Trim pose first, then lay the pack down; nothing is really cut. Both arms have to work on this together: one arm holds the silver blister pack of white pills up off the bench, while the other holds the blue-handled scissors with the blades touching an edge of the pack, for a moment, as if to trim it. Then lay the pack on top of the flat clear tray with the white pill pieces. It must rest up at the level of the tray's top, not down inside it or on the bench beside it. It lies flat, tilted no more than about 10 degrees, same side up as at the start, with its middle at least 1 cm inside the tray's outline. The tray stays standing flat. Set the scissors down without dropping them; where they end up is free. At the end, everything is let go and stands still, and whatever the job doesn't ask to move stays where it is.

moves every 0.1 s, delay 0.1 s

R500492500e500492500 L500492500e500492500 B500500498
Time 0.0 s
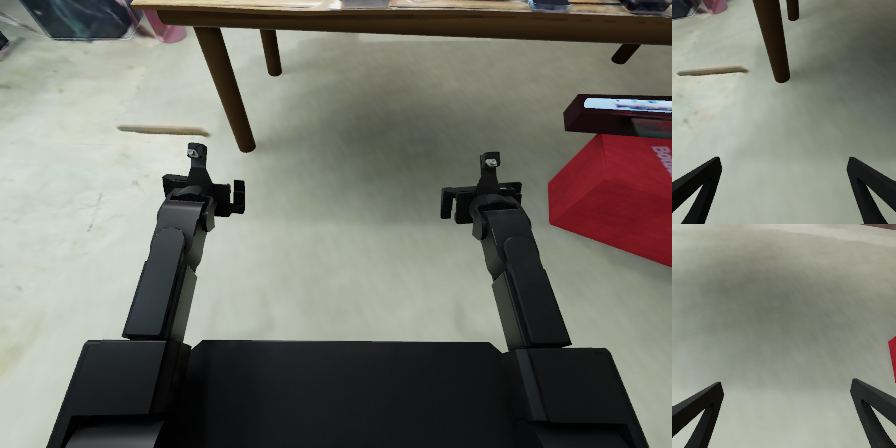C559 R577633348510553584599484499099e583608230 L439631349491554584599515501099e433608232

R500485501e500485501 L501485500e500486500
R500478501e500479501 L501479500e500479500
R500473501e500473501 L500473500e500474499
R500468501e500469501 L500469500e500469499
R500464501e500465501 L500465500e500465500
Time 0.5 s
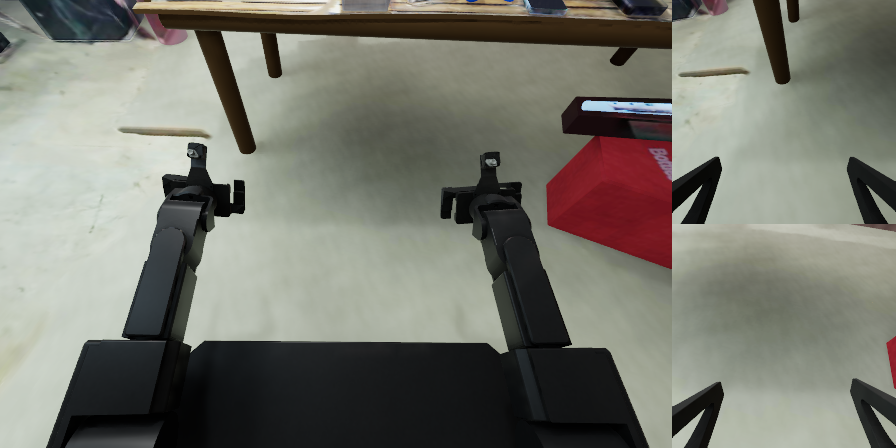C559 R577633348510553584599484499099e583608230 L439631349491554584599515502099e433608232

R499460502e500461501 L500462500e500462500
R499457502e500457501 L500456501e500458499
R500457502e500454501 L500455501e500454499
R500457502e499450500 L501455502e502450499
R498457502e497446501 L502456502e503446499
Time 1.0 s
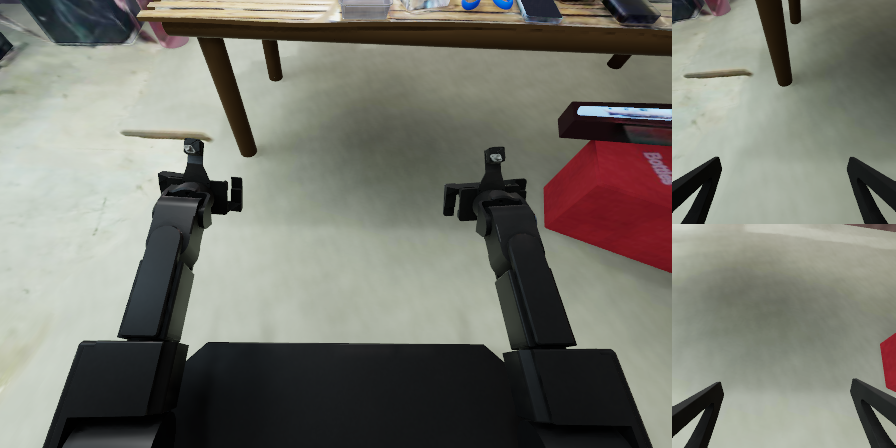C559 R577629347510554584599484498099e584608230 L438628349490555583599515502099e433608232

R497457502e496442500 L502455502e504443499
R497456502e496439500 L501454503e505439499
R498456503e495435500 L501453503e506436499
R498462503e493438500 L502460504e508439499
R498469504e492442500 L502466504e509442499
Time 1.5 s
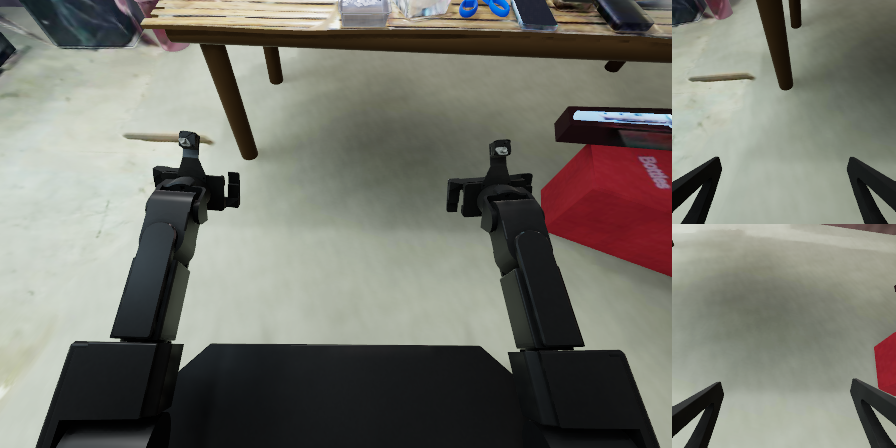C559 R578625347510554583599484498099e585608230 L438624348490555583599515502099e431607232

R497467503e491438500 L502466503e509439498
R498471503e491441500 L501470503e509442498
R497467503e491437500 L502465503e510438498
R498469503e491440500 L501468503e509441498
R497465503e491436500 L501464503e509437498
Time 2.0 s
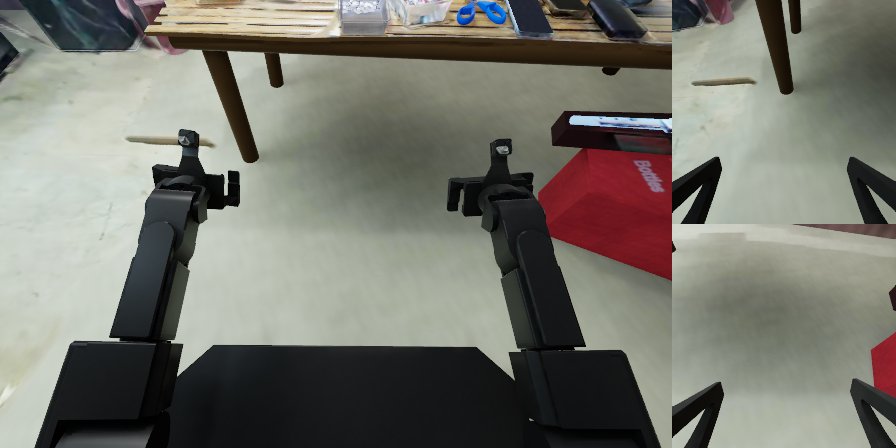C559 R578625347510554584599484498099e585608230 L438623348490555583599515502099e431607232

R497468503e491439500 L501467503e509440498
R497471504e491442500 L502470503e510443498
R497468503e491438500 L501466503e510439498
R498471503e491441500 L501470502e509442498
R497467503e491437500 L501466503e510438498
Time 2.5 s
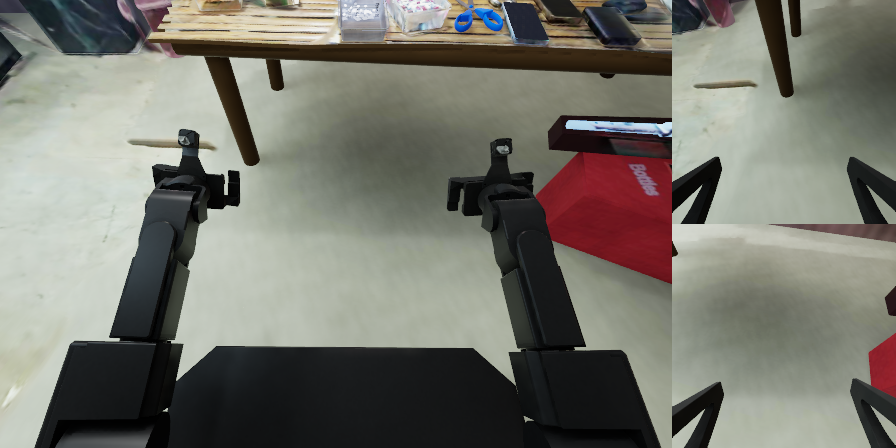C559 R578624347510553584599484498099e585608230 L439623348490554583599515502099e431607232

R498470503e491440500 L501469502e509441498
R497466503e491436500 L501464503e510437498
R498469503e491439500 L501467503e510440498
R498472504e491442500 L501470503e510443498
R498468503e491438500 L501466503e510439498
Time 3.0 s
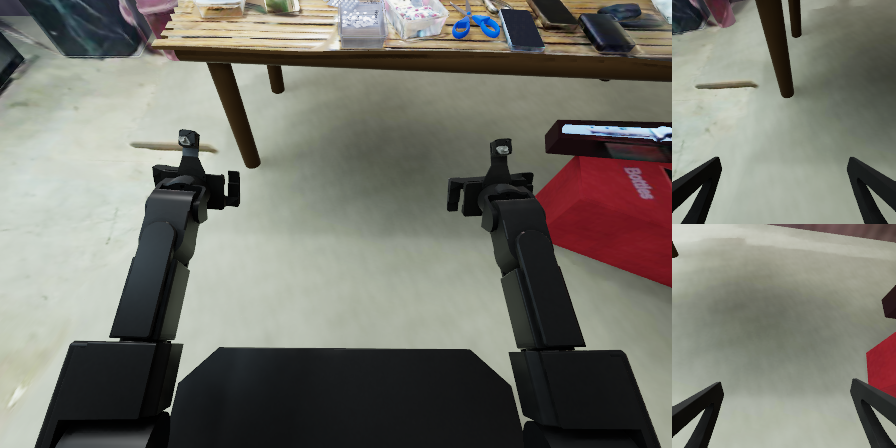C559 R577624347510553584599484498099e585608230 L439623348490555583599515502099e431607232

R498471503e491441500 L501470502e510442498
R498467503e491437500 L500465503e509438498
R498470503e491440500 L500469502e510441498
R498466503e491436500 L501464503e510437498
R498469503e491439500 L500467503e509440498
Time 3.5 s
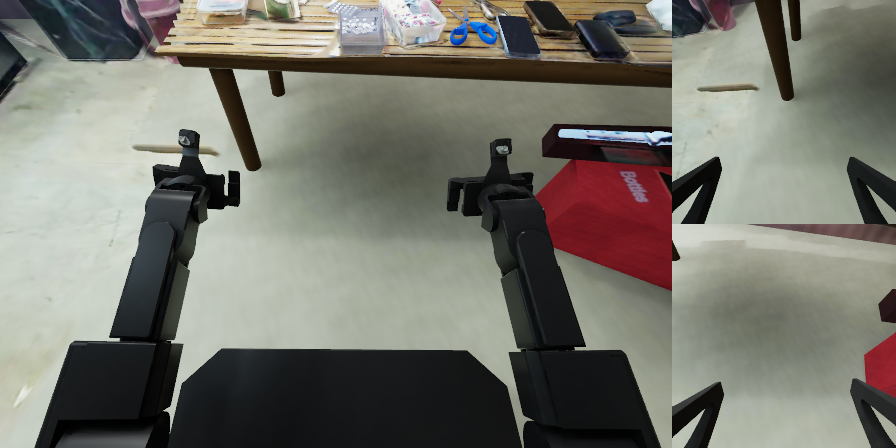C559 R577625347510554584599484498099e585608230 L439623348490555583599515502099e431607232

R498472504e491442500 L501470503e510443498
R498468504e491438500 L501466503e510439498
R498471503e491441500 L500469502e509442498
R498467503e491437500 L500465503e509438498
R498470503e491440500 L501469503e510441498
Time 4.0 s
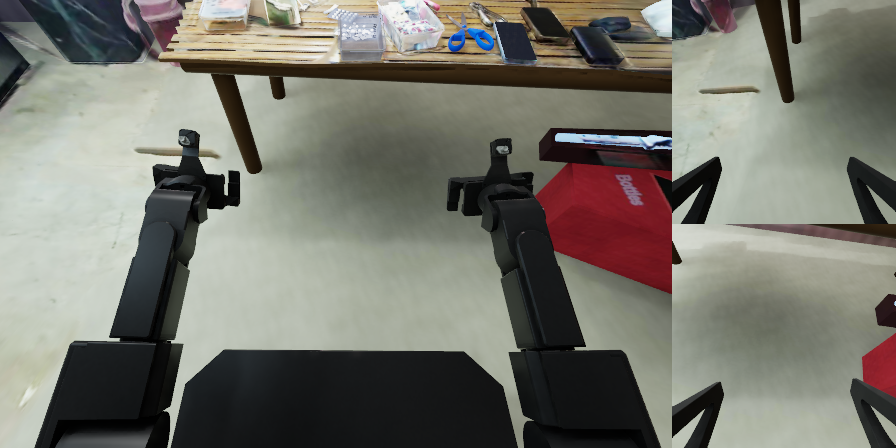C559 R577624347510553584599484498099e585608230 L439623348490555583599515502099e431607232

R498466503e491436500 L501464503e510437498
R498469503e491439500 L501468503e509440498
R498472504e491442500 L501470503e510443498
R498468504e491438500 L501466503e509439498
R498471503e491441500 L500470502e509442498
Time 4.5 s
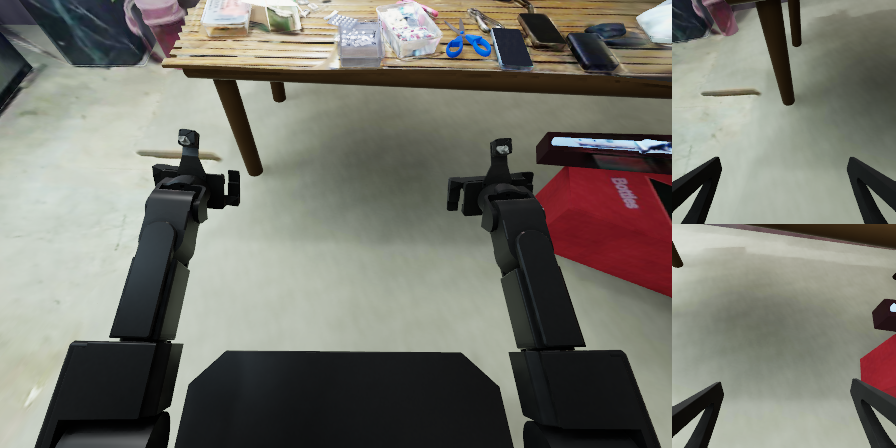C559 R577624347510553584599484498099e585608230 L439623348490554583599515502099e431607232

R498467503e491437500 L501466503e510438498
R498470503e491440500 L501469502e509441498
R498466503e491436500 L501464503e510437498
R498469503e491439500 L501468503e510440498
R498472503e491442500 L501470503e510443498
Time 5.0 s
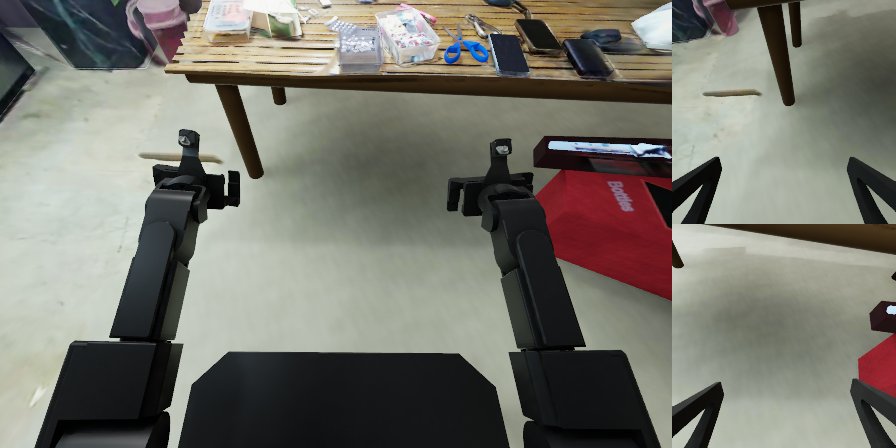C559 R577625347510554584599484498099e585608230 L439623348490555583599515502099e431607232

R498468503e491438500 L501466503e510439498
R498471503e491441500 L500470502e509442498
R498468503e491437500 L501465503e510438498
R498470503e491440500 L500469502e510441498
R498466503e491436500 L501464503e509437498
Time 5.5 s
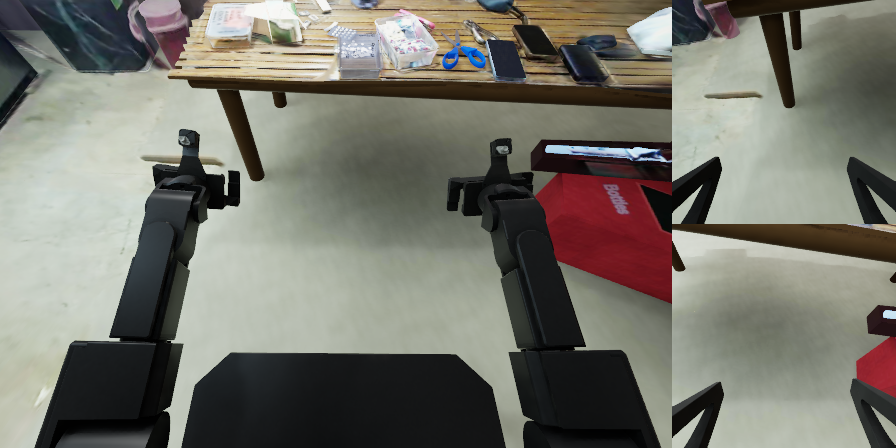C559 R577624347510553584599484498099e585608230 L439623348490555583599515502099e431607232

R498469503e491439500 L500467503e510440498
R498472504e491442500 L501470503e510443498
R498468503e491438500 L501466503e510439498
R498471503e491441500 L501470502e510442498
R498467503e491437500 L500466503e510438498
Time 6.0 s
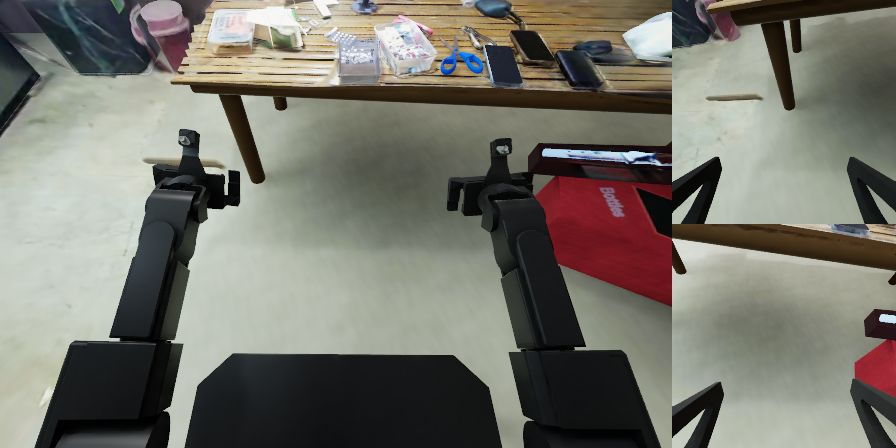C559 R577624347510553584599484498099e585608230 L439623348490554583599515502099e431607232

R498470503e491440500 L500469502e509441498
R498466503e491436500 L500465503e510437498
R498469503e491439500 L500468503e510440498
R498472504e491442500 L501470503e510443498
R498468504e491438500 L500467503e510439498
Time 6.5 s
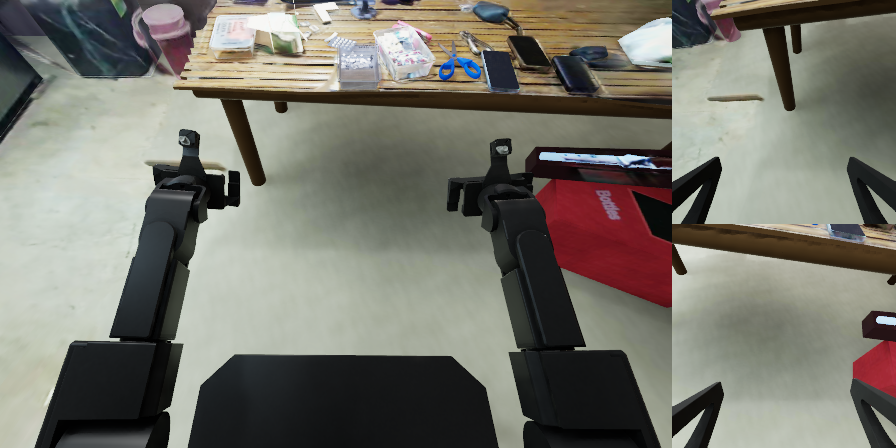C559 R577624347510553584599484498099e585608230 L439623348490554583599515502099e431607232

R498471503e491441500 L500469502e509442498
R498467503e491437500 L500465503e510438498
R498470503e491440500 L500469502e510441498
R498466503e491436500 L500464503e510437498
R498469503e491439500 L501468503e509440498
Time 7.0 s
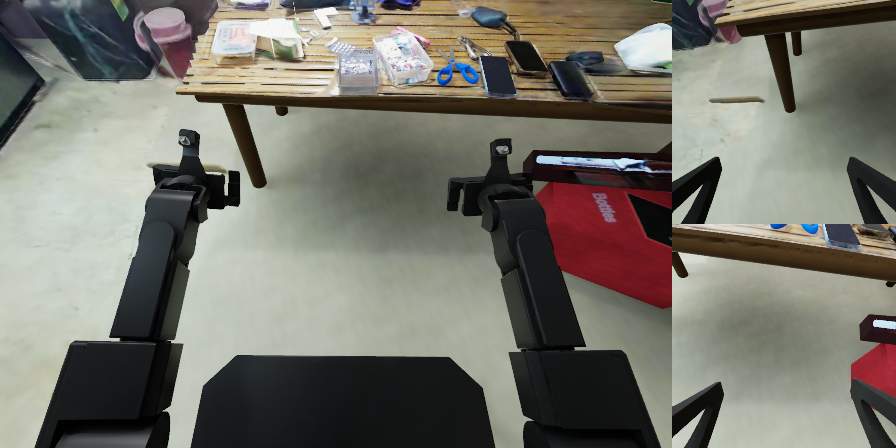C559 R577625347510554584599484498099e585608230 L439623348490555583599515502099e431607232

R498472504e491442500 L501470503e510443498
R498468503e491438500 L501466503e510439498
R498471503e491441500 L500470502e509442498
R498467503e491437500 L500466503e510438498
R498470503e491440500 L500469502e510441498
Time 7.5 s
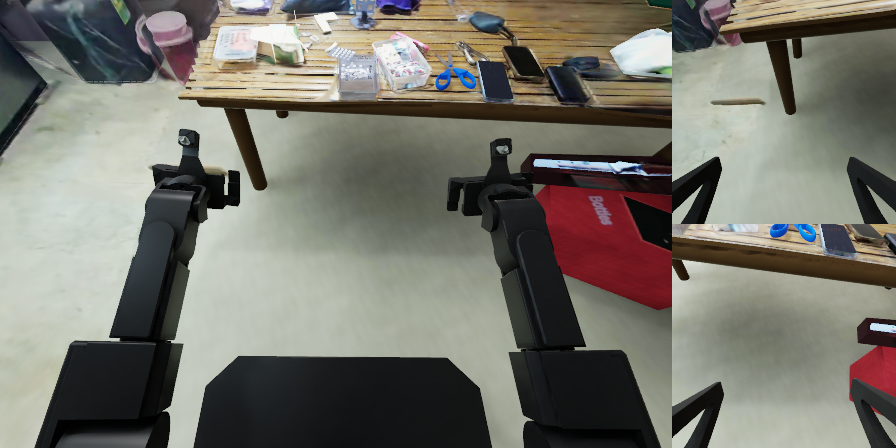C559 R577624347510553584599484498099e585608230 L439623348490554583599515502099e431607232

R498466503e491436500 L500465503e510437498
R498469503e491439500 L501468503e509440498
R498472504e491442500 L501470503e510443498
R498468503e491438500 L501467503e510439498
R498471503e491441500 L500470502e509442498
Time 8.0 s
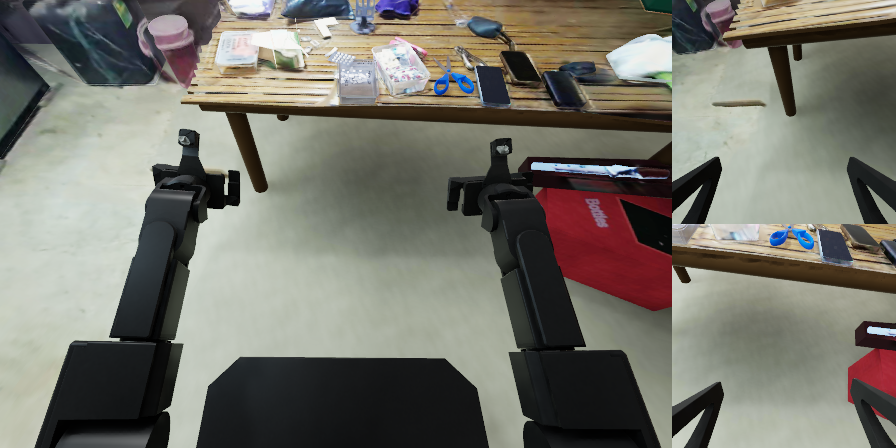C559 R577624347510553584599484498099e585608230 L439623348490554584599515502099e431607232

R498467503e491437500 L500466503e509438498
R498470503e491440500 L500469502e510441498
R498466503e491436500 L501465503e510437498
R498469503e491439500 L500468502e509440498
R498472504e491442500 L501470503e510443498
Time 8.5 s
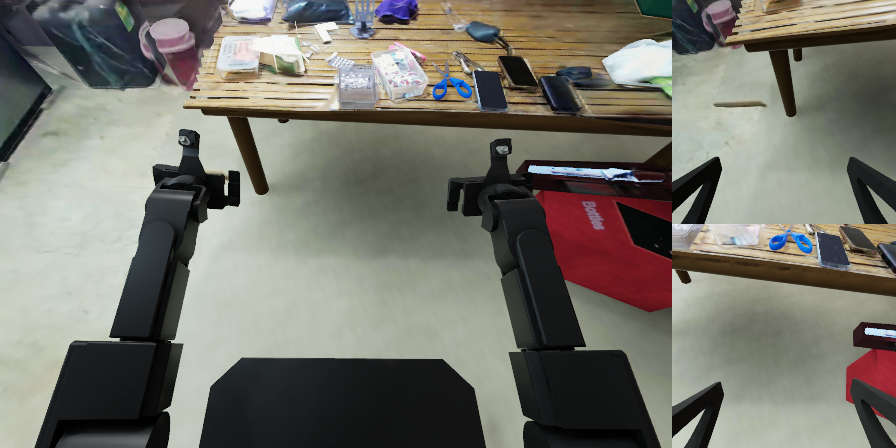C559 R577625347510554584599484498099e585608230 L439623348490555583599515502099e431607232

R498468503e491438500 L501467503e510439498
R498471503e491441500 L500470502e509442498
R498467503e491437500 L500466503e510438498
R498470503e491440500 L501469502e510441498
R498466503e491436500 L500465503e510437498
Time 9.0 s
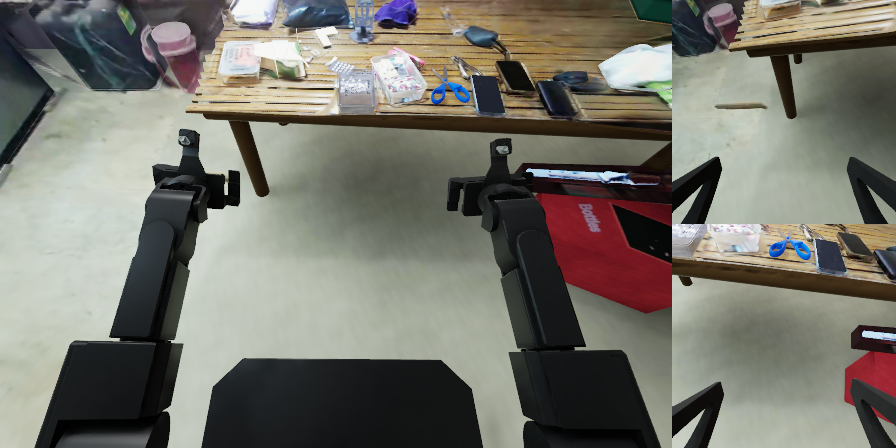C559 R577624347510554584599484498099e585608230 L439623348490554583599515502099e431607232

R498469503e491439500 L500468502e509440498
R498472504e491442500 L501470503e510443498
R498468503e491438500 L501467503e510439498
R498471503e491441500 L500470502e509442498
R498467503e491437500 L500466502e509438498
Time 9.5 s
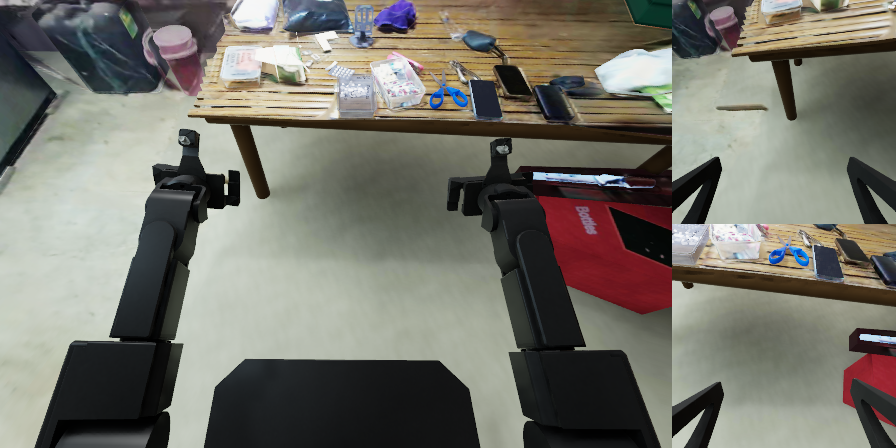C559 R577624347510553584599484498099e585608230 L439623348490554583599515502099e431607232

R498470503e491440500 L500469502e510441498
R498466503e491436500 L501465503e510437498
R498469503e491439500 L500468503e510440498
R498472504e491442500 L501470503e510443498
R498468503e491438500 L500466503e509439498
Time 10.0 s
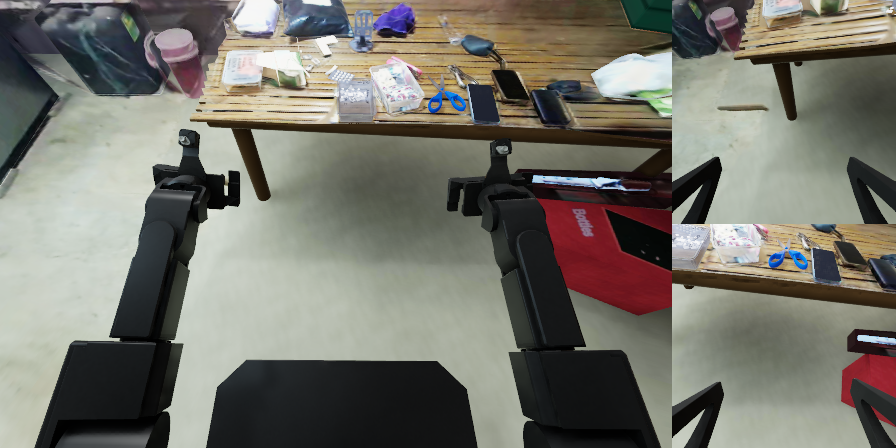C559 R577624347510553584599484498099e585608230 L439623348490554583599515502099e431607232

R498472503e491441500 L500469502e509442498
R498467503e491437500 L501466503e510438498
R498471503e491440500 L500469502e509441498
R498467503e491436500 L501465503e510437498
R498469503e491439500 L501468503e510440498
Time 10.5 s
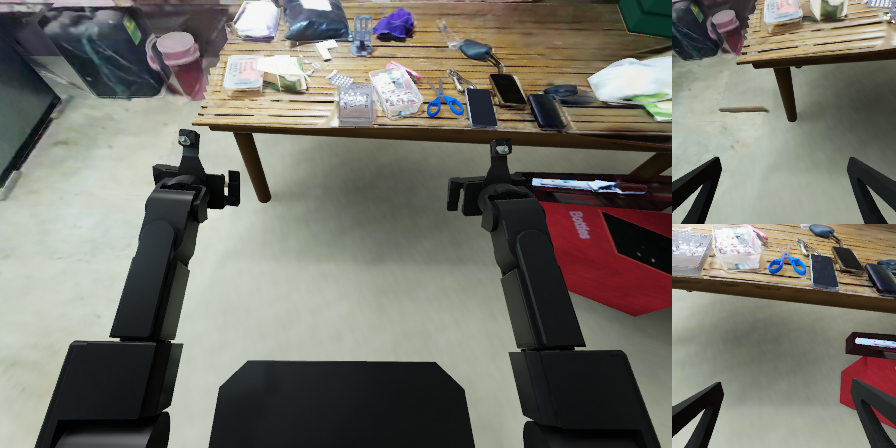C559 R577624347510554584599484498099e585608230 L439623348490555583599515502099e431607232

R498473503e491442500 L501470503e510443498
R498468503e491438500 L501467503e509439498
R498471503e491441500 L500470502e509442498
R498467503e491437500 L501466502e510438498
R498470503e491440500 L501469502e510441498
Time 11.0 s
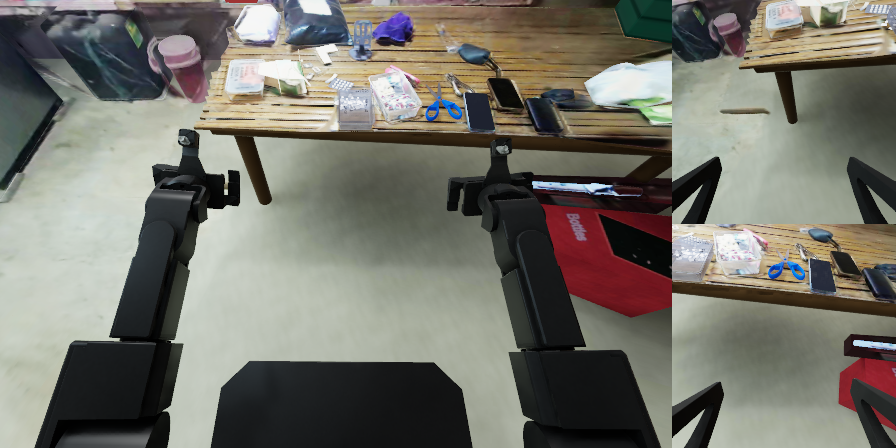C559 R577624347510553584599484498099e585608230 L439623348490554583599515502099e431607232

R498466503e491436500 L501465503e510437498
R498469503e491439500 L500468503e509440498
R498472504e491442500 L501470503e510443498
R498468503e491438500 L501466503e510439498
R498471503e491441500 L500470502e509442498
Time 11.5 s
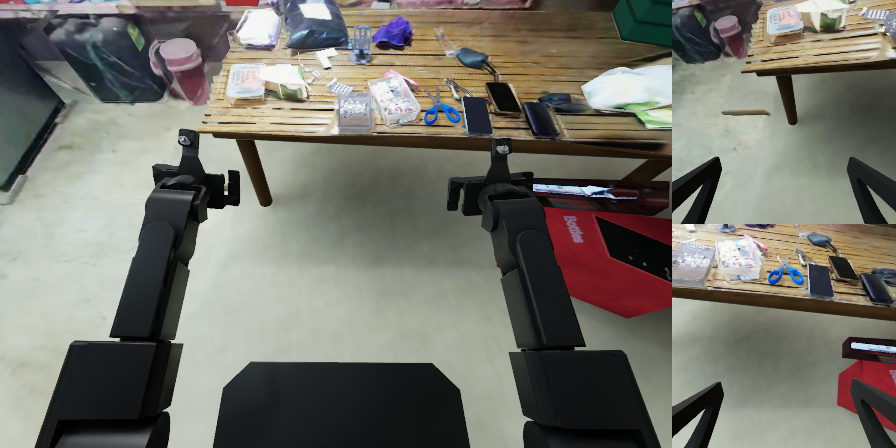C559 R577624347510553584599484498099e585608230 L439623348490554583599515502099e431607232

R498474503e491443500 L500472503e510444498
R498477503e491446500 L500475502e510447498
R498480502e491449500 L500479502e509450498
R499483501e492452500 L500482501e509452498
R499484501e492455500 L500483500e509455498
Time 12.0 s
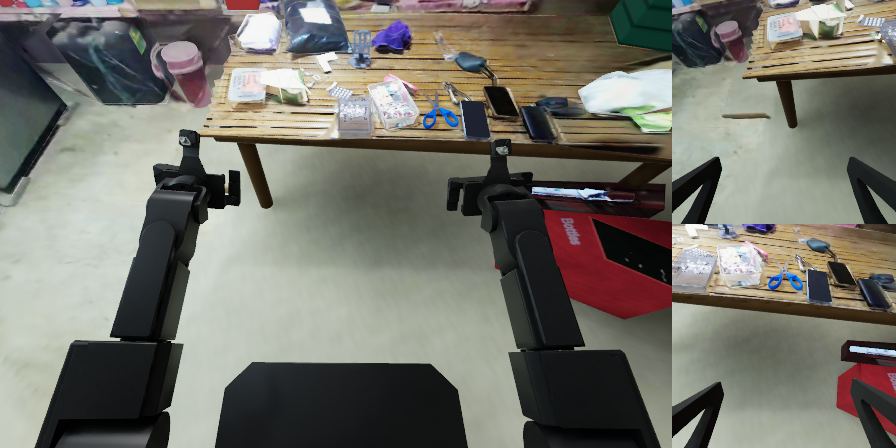C559 R577625347510552585599484498099e585608230 L439624349491553584599515501099e431607232

R499483501e492458500 L501482501e509458498
R498483501e492461500 L501482501e508461498
R498482501e493464500 L500484500e507464498
R499482501e494466500 L500483500e506466498
R500482501e496469500 L500483499e505469498
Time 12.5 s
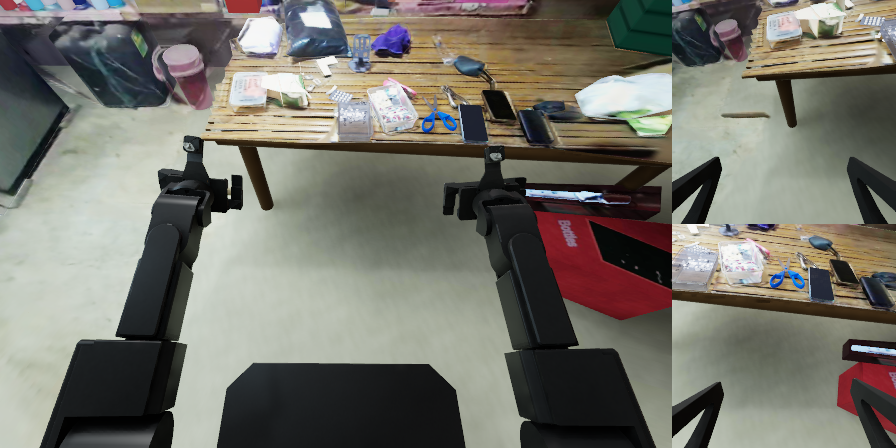C559 R577629347509553584599484499099e584608230 L439627349491554584599515501099e432608232

R501482501e496472500 L500483499e503472498
R501483500e497474500 L500484499e502474498
R501482500e498477500 L500485499e502477499
R500483500e499480500 L500484499e502480499
R500484500e499483500 L500485500e501483499
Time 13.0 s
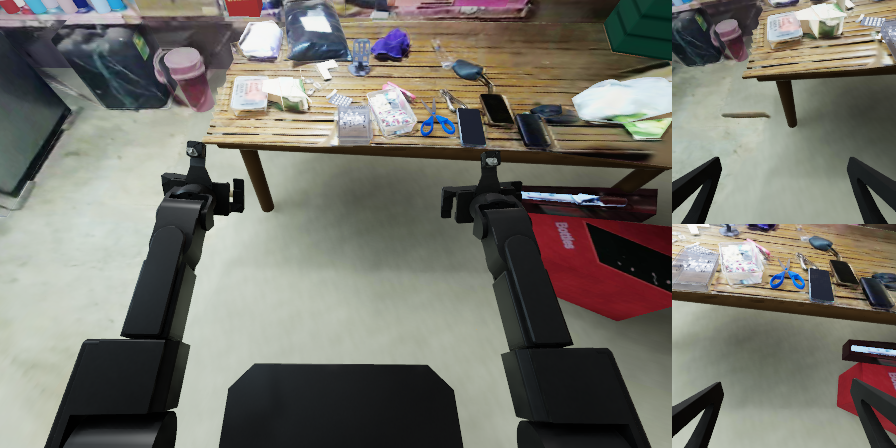C559 R577632347509553584599484499099e583608230 L439630349491554584599515501099e433608232

R500487500e499486500 L499487500e500486499
R500490500e499489500 L500490500e500489499
R500493500 L500493500
R500495501 L501495500
R500497501 L500497500
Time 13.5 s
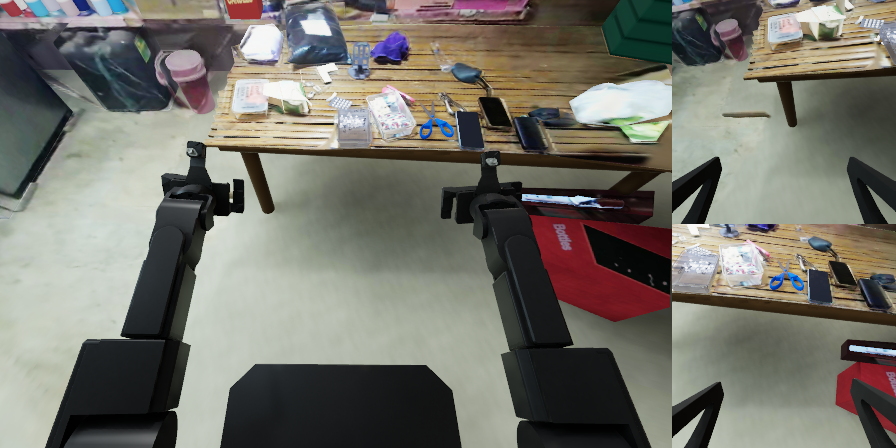C559 R577632347509554584599484499099e583608230 L439630349491554583599515502099e433608232

R500497501 L501497501
R500497501 L501496501
R500497501 L501497500
R500497501 L501497500
R500498501 L500496501
R500498501 L500497501
L500497500
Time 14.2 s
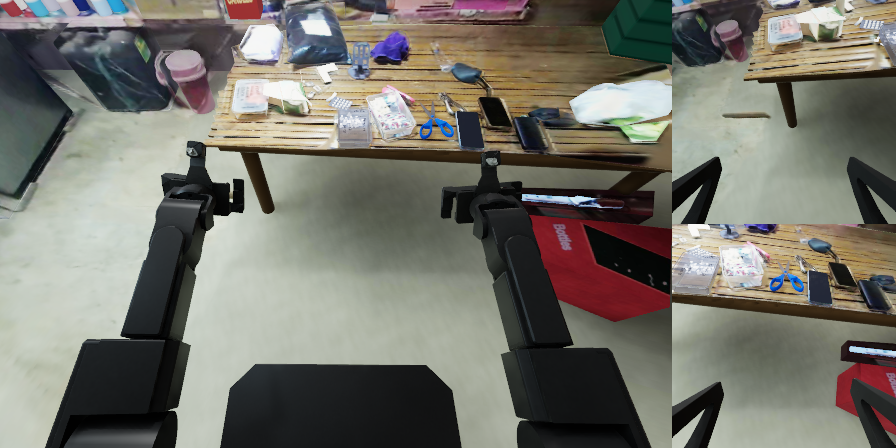C559 R577632347509554584599484499099e583608230 L439630349491554584599515501099e433608232

hold
hold
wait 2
B505500499
B510499498
B515499498
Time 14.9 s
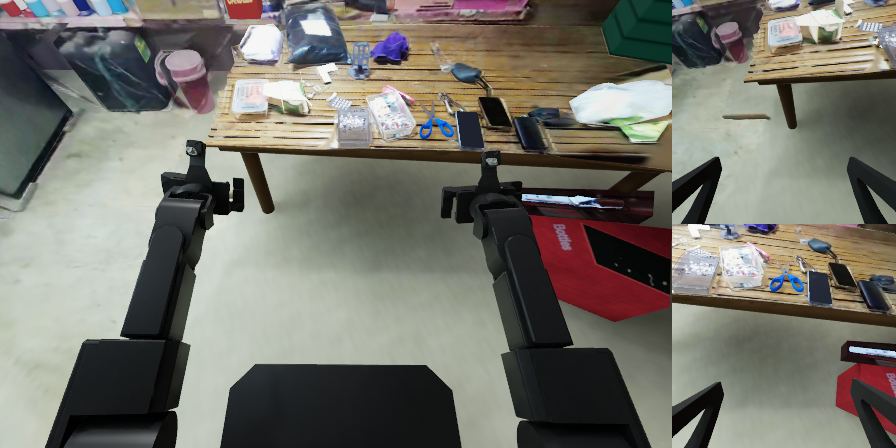C559 R577632347509553584599484499099e583608230 L439629349491553584599515501099e433608232

B519499497
B520498497
B520498497
B520498497
B520498497
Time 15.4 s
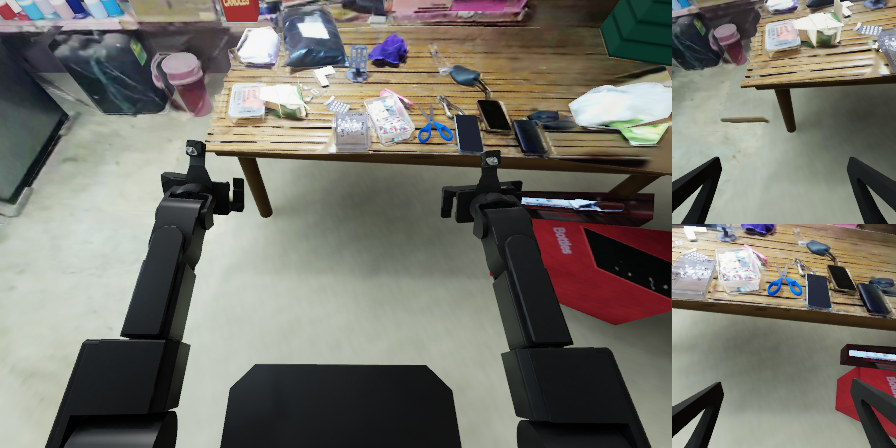C559 R577632348509553584599484499099e583608230 L439629349491553584599515501099e433608232

B520498497
B521498497
B521497497
B521497497
B521497497
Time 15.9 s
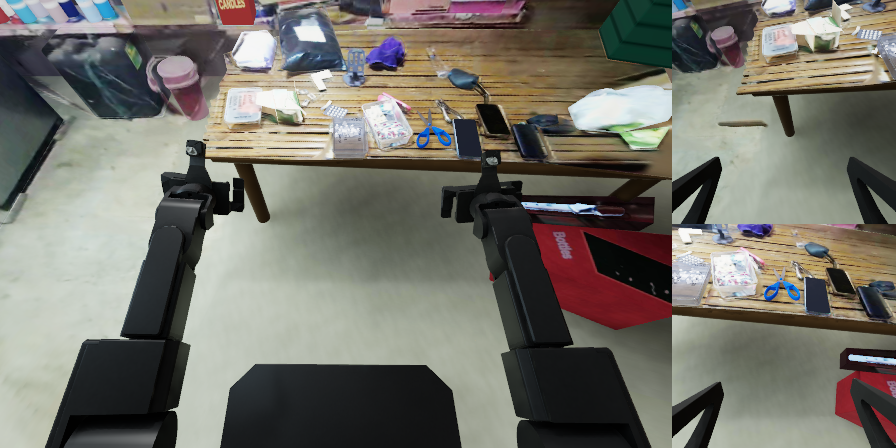C559 R577632348509553584599484499099e583608230 L439629349491553584599515501099e433608232

B520498497
B520498496
B520498497
B520498497
B520498496
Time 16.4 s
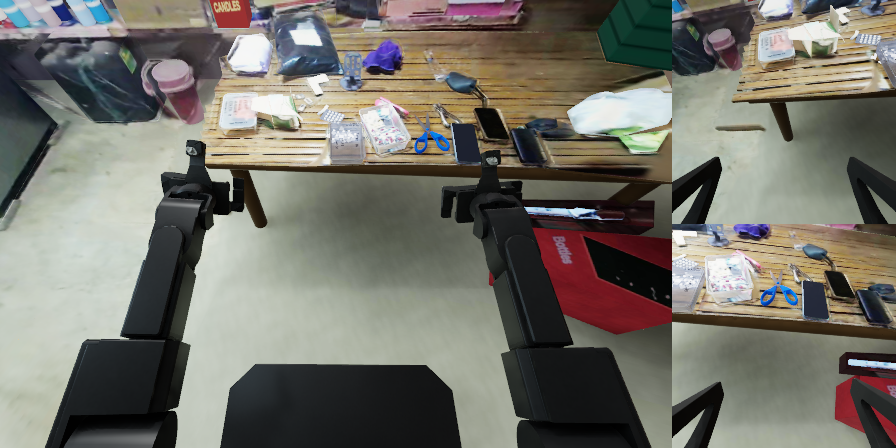C559 R577632348509553584599484499099e583608230 L439629349491553584599515501099e433608232

B520498497
B521498497
B521498497
B521498497
B521498497
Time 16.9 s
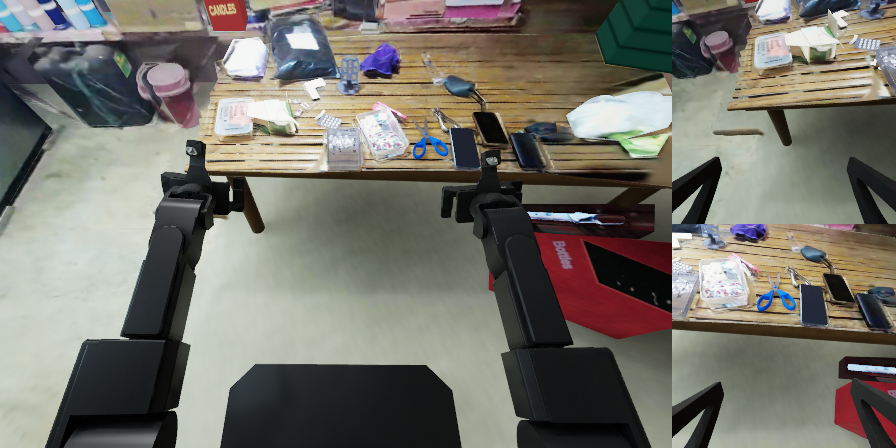C559 R577632348509553584599484499099e583608230 L439629349491553584599515501099e433608232

B520497496
B520497496
B520497497
B520498497
B520498497
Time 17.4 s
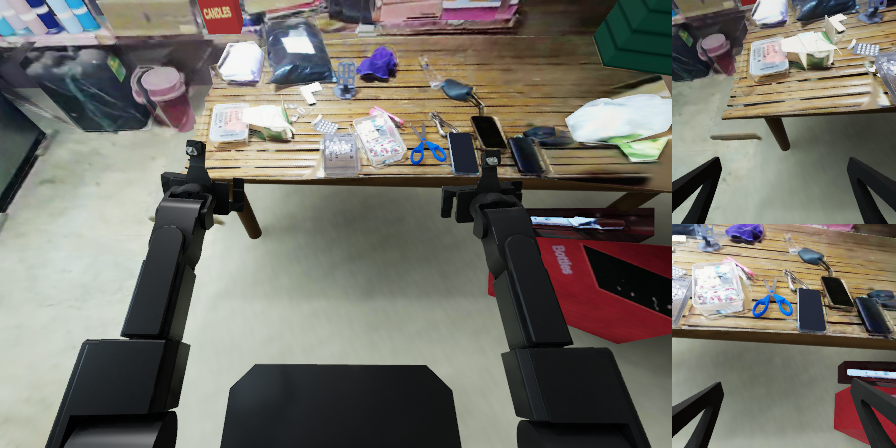C559 R577632348509553584599484499099e583608230 L439629349491553584599515501099e433608232

B520498497
B521498497
B521498497
B521498497
B521498497
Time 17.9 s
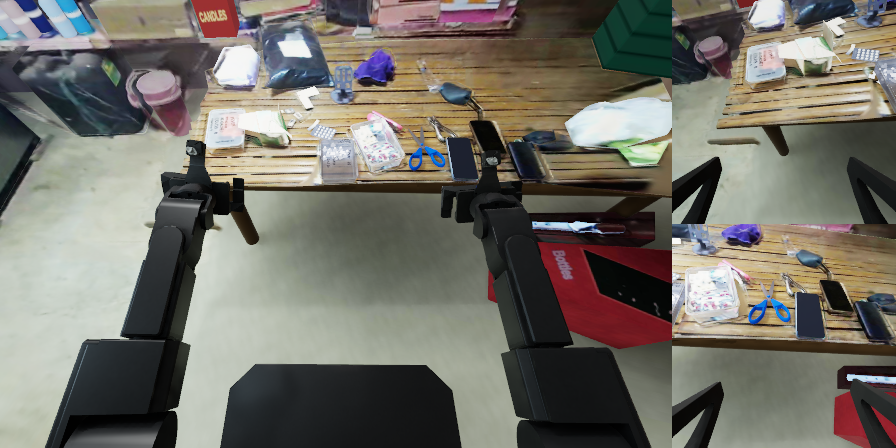C559 R577632348509553584599484499099e583608230 L439629349491553584599515501099e433608232

B520498497
B520498497
B520498496
B520497496
B520497497
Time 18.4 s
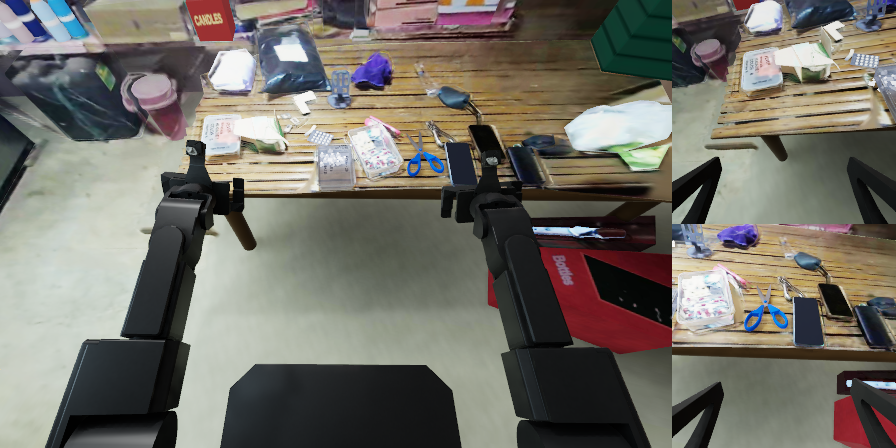C559 R577632348509553584599484499099e583608230 L439629349491553584599515501099e433608232

B521497497
B521498497
B521498497
B521498497
B520498497
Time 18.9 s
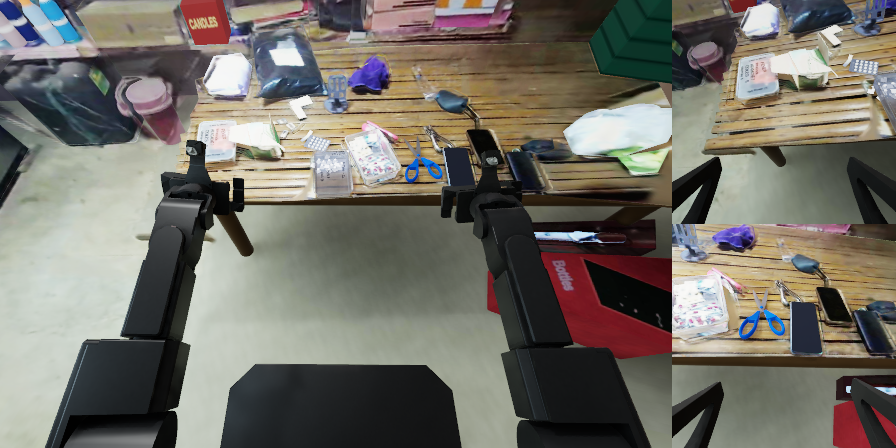C559 R577632348509553584599484499099e583608230 L439629349491553584599515501099e433608232

B520498496
B520498496
B520498497
B520498497
B521498497
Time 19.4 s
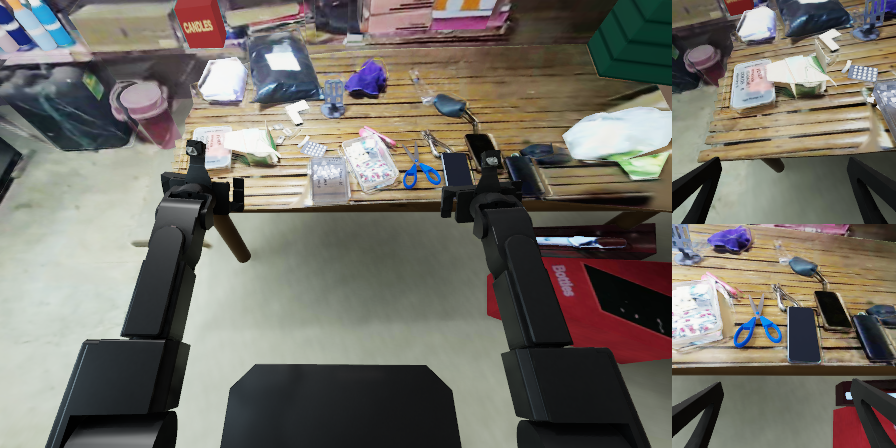C559 R577632348509553584599484499099e583608230 L439629349491553584599515501099e433608232

B521498497
B521498497
B521498497
B520497497
B520497497
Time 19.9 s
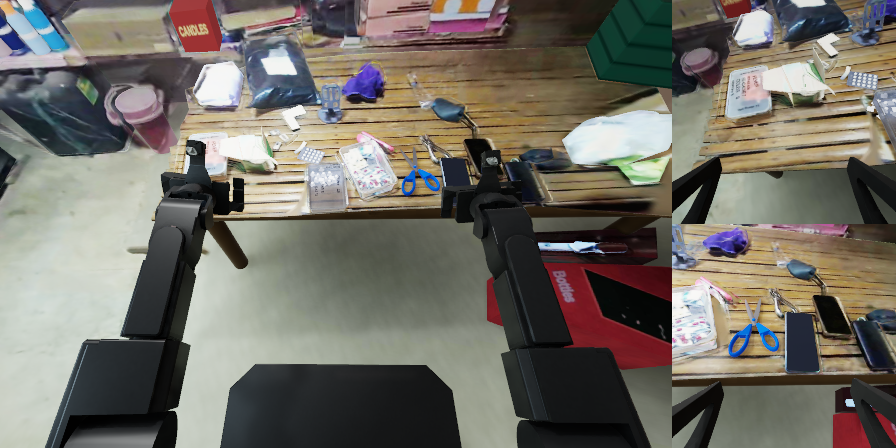C559 R577632348509553584599484499099e583608230 L439629349491553584599515501099e433608232

B520497497
B520498496
B520498496
B520498497
B521498497
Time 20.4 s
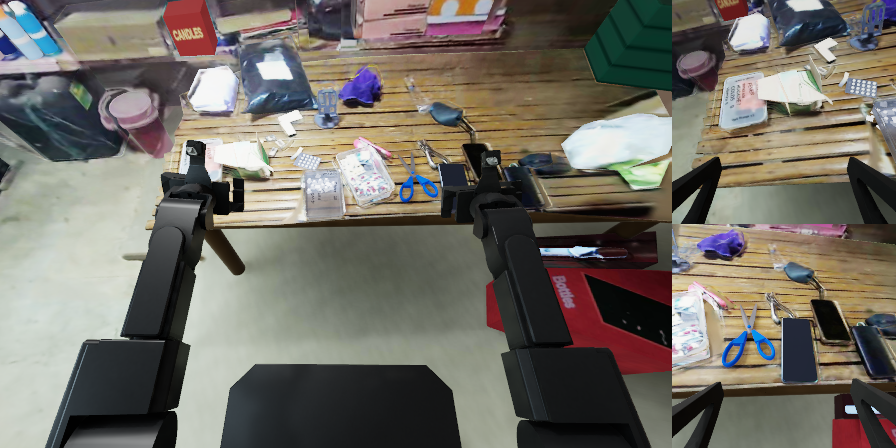C559 R577632348509553584599484499099e583608230 L439629349491553584599515501099e433608232

B521498497
B521498497
B521498496
B520498497
B520498497
